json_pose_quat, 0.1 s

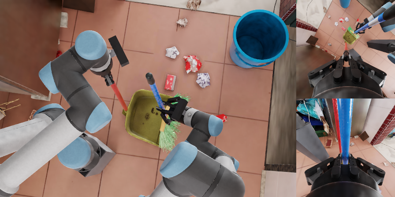R 371 121 -613, -16 79 -60, 98 20 1, 20. L 286 309 -215, 0 -4 -100, -42 -91 3, 14. Camera 148 15 987, 13 11 -99, 63 -78 0
{"right": {"position": [0.371, 0.121, -0.613], "rotation": [0.347, -0.562, -0.694, -0.286], "gripper": 0.020}, "left": {"position": [0.286, 0.309, -0.215], "rotation": [0.018, 0.976, -0.215, 0.003], "gripper": 0.014}}

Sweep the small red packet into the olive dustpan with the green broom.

{"right": {"position": [0.385, 0.129, -0.614], "rotation": [0.346, -0.561, -0.697, -0.282], "gripper": 0.000}, "left": {"position": [0.297, 0.321, -0.213], "rotation": [0.018, 0.977, -0.211, 0.008], "gripper": 0.000}}
